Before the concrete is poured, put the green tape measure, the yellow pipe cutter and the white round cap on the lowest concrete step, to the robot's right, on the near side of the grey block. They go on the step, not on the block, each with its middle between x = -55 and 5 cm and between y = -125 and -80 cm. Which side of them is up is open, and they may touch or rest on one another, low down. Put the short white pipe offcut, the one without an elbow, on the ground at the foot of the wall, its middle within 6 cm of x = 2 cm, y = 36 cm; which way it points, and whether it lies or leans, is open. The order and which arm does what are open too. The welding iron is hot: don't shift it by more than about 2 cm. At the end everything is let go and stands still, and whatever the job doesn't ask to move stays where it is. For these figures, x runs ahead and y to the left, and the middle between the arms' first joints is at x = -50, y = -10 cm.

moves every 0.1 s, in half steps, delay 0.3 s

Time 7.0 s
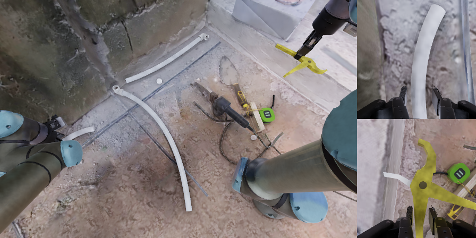C567 R624622375500600500437500422027 L374679302488598512560517422042

R646506577500504500490 L525386474
R635526576 L537396463
R626544571 L542406454
R586562548 L540434460
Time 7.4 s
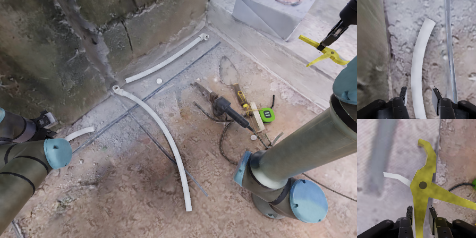C567 R651622388500600500434500425027 L377662299488599512560517422042

R554564529 L529454467
R516550509 L516480484
R507536504 L506490494
R500516500500502500515
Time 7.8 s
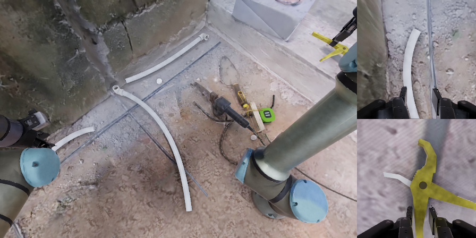C567 R671630399500600500433500425027 L384647292488598513560517422042

R500510500500502500515
R502504501500502500515
R500504500500500500507
hold
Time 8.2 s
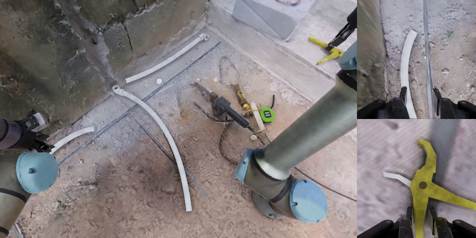C567 R672636399500600500433500426031 L385645291488598513560517422042

hold
hold
hold
R497480497
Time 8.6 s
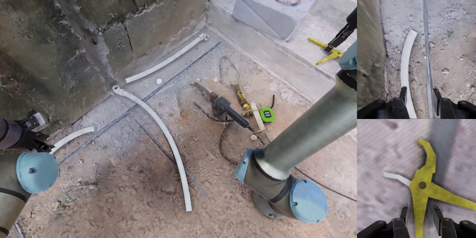C567 R672636399500600500433500426042 L385645291488598513560518422042

R494458494
R467444466
R443444442
R411474409500490500540
R402496400500482500540
R392522391500468500540
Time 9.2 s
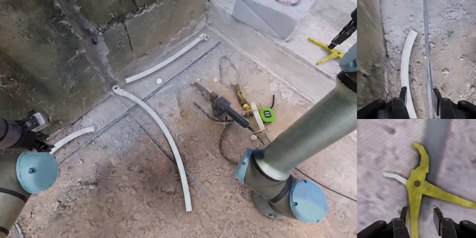C567 R669630396500600500433500426042 L385645291488598513560518422042

R393526393500460500530
R393534393500450500517
R395536394500446500500
R396542396503444499500
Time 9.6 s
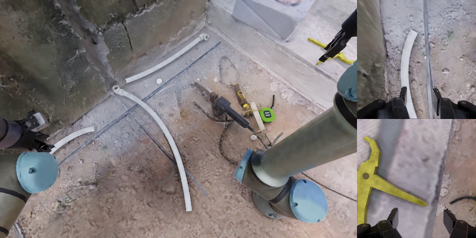C567 R651630378500600500443500418077 L385645291488598513560518422042

R396546396502442501500
R400558399500444500500
R403566402500446500500
R412584412501454498500
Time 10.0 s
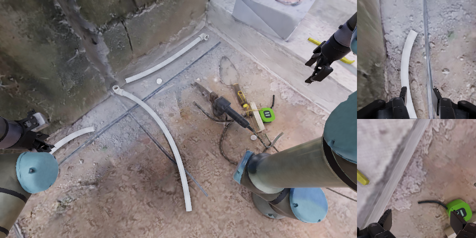C567 R633637359500600500473500404088 L385645291488598513560518422042

R419596418501458498500
R443600442500474500500
R464594461500486500500
R486570485
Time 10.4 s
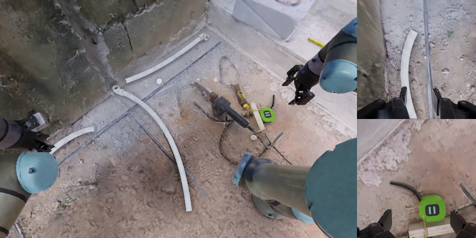C567 R616650342500600500505500400088 L385645291488598513560518422042

R492556493
R498526499
R500512500
hold
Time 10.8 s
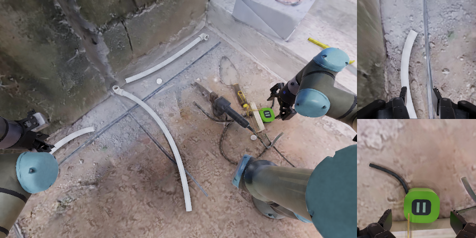C567 R609666335500600500514500401088 L385645291488598513560518422042

hold
R501516498
R501534498
R501544496500502500500
R503540497
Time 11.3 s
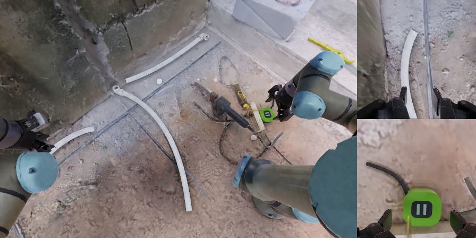C567 R609669335500600500514500401088 L385645291488598513560518422042

R503534497500504500500
R501532496
R501528498
R501526496
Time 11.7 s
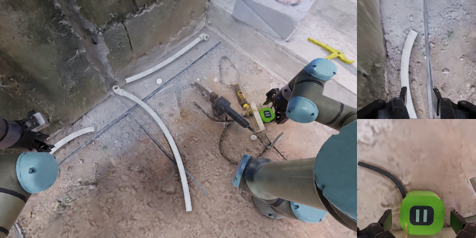C567 R609675335500600500513500401088 L385645291488598513560518422042

R501516498500502500460
R501506498500502500460
R500500500500502500460
R500500500500500500460
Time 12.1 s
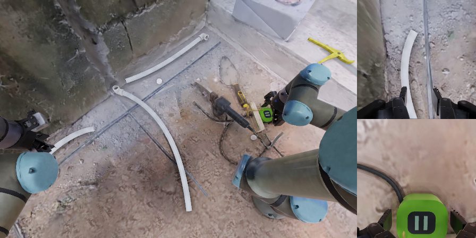C567 R609680335500600500512500401087 L385645291488598513560518422042

R500500500500500500460
R500500500500500500460
R512496502
R524494503
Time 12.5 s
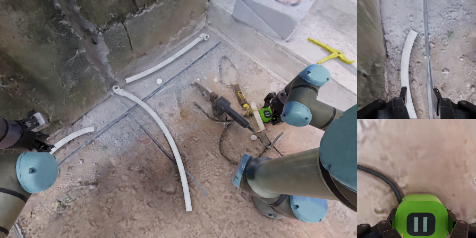C567 R609681334500600500511500401071 L385645291488598513560518422042

R541492504
R544492506
R551462505
R551434505
R538382506
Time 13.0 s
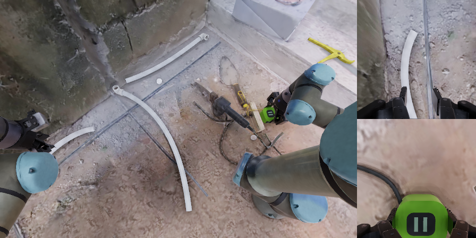C567 R614680335500600500511500401071 L385645291488598513560518422042

R522356505
R525334508
R537338509
R566350517
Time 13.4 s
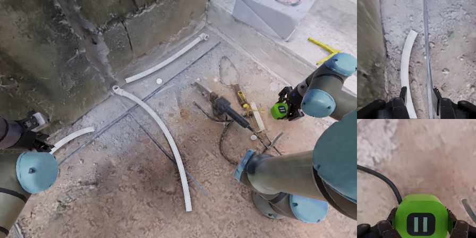C567 R621666336500600500511500401071 L385645291488598513560518422042

R586360521
R617390528
R632412533
R650446537
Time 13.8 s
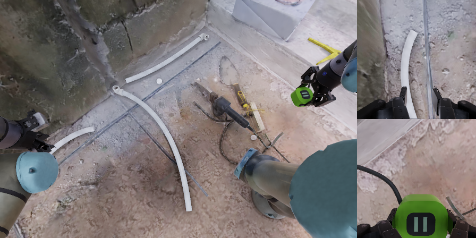C567 R629638338500600500511500401071 L385645291488598513560518422042

R656464538
R660490538
R659502540
R652528535
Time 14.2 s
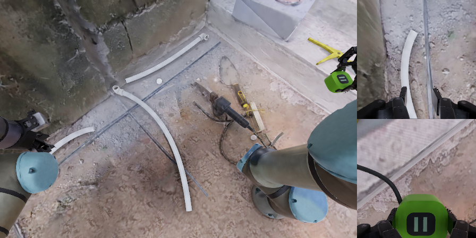C567 R653623344500600500511500401071 L385645291488598513560518422042

R644546535
R596560522
R556560515
R515546505
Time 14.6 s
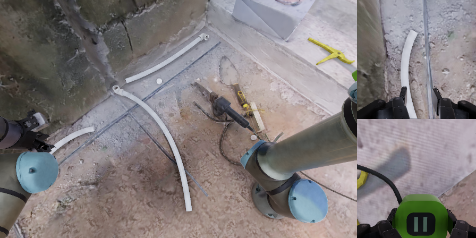C567 R681625350500600500511500401071 L385645291488598513560518422042

R510536503
R503516499500500500514
R501510498500500500514
R500502500500500500514
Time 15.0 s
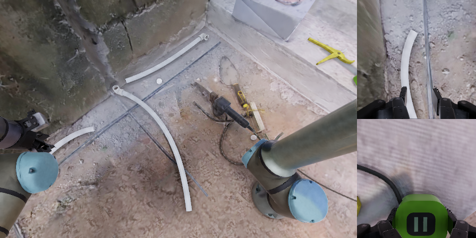C567 R691634353500600500511500401071 L385645291488598513560518422042

R500500500500500500508
hold
hold
hold
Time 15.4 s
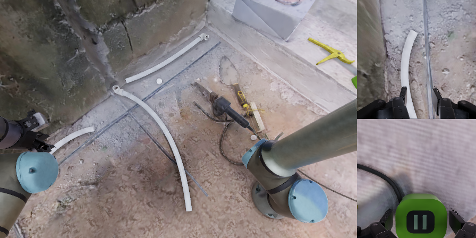C567 R691636353500600500511500401085 L385645291488598513560518422042

R500476500
R497452501
R471422506
R443410509
R392438516500504500469
R362474519500506500469
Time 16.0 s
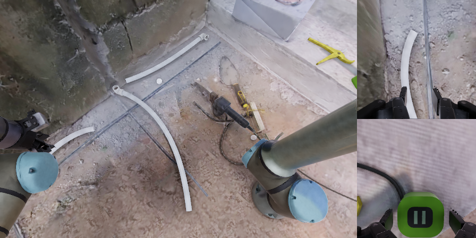C567 R691631353500600500511500401085 L385645291488598513560518422042

R337510524500512500471
R337514524500514500489
R335520524500518500500
R335520524500518500500
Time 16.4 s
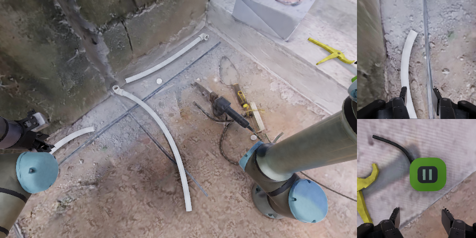C567 R672622356500600500508500400060 L385645291488598513560518422042

R335520524501520498500
R335520524500522500500
R335520524500522500500
R337520524500524500500
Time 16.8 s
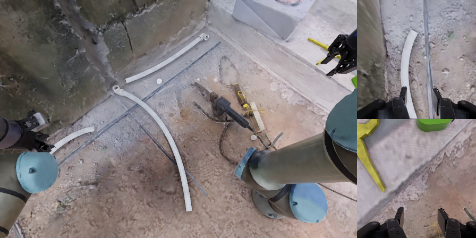C567 R642625360500600500498500400055 L385645291488598513560518422042

R335520526500524500500
R335520524500526500500
R335522524500526500500
R335522524500526500500
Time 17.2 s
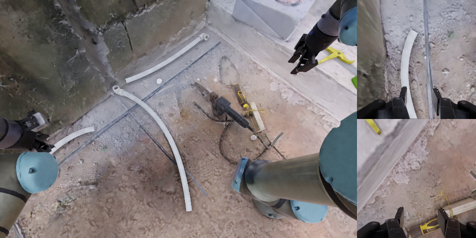C567 R613629365500600500484500401055 L385645291488598513560518422042

R335522524500526500500
R337522524500526500500
R335522524500526500500
R337522526500526500500
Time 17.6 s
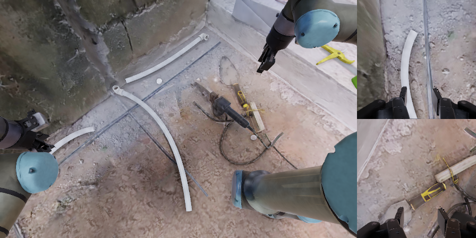C567 R583633369500600500468500405055 L385645291488598513560518422042

R335522526500526500500
R337522526500526500500
R337522524500524500500
R337524524500522500500
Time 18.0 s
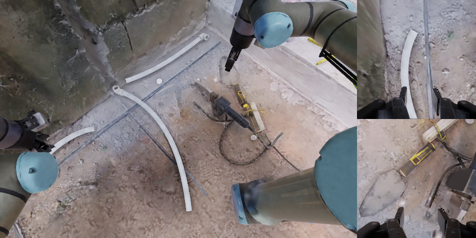C567 R553636373500600500453500412055 L385645291488598513560518422042

R337530524501522498500
R337534524501522498500
R340544521500520500500
R342552522500518500500
